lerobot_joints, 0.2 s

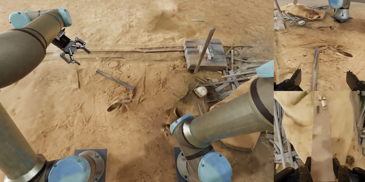R joints 24 -81 99 -109 -90 202, 336 -692 250, -1 0 -100, -100 -3 1, 45. L joints 100 -50 76 -72 -131 327, 556 302 167, -41 -73 -54, -87 49 -1, 87. Camera 72 23 809, 40 -2 -92, -2 -100 1
{"right_j1.pos": 23.7, "right_j2.pos": -80.7, "right_j3.pos": 99.1, "right_j4.pos": -108.7, "right_j5.pos": -90.4, "right_j6.pos": 202.2, "right_grip.pos": 52, "left_j1.pos": 99.8, "left_j2.pos": -50.4, "left_j3.pos": 75.9, "left_j4.pos": -72.1, "left_j5.pos": -131.3, "left_j6.pos": 326.8, "left_grip.pos": 100}

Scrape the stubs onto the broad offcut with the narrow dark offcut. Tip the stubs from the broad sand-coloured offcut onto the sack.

{"right_j1.pos": 22.4, "right_j2.pos": -80.5, "right_j3.pos": 95.5, "right_j4.pos": -100.7, "right_j5.pos": -88.5, "right_j6.pos": 200.6, "right_grip.pos": 5, "left_j1.pos": 99.8, "left_j2.pos": -50.7, "left_j3.pos": 75.9, "left_j4.pos": -72.1, "left_j5.pos": -131.3, "left_j6.pos": 326.8, "left_grip.pos": 100}
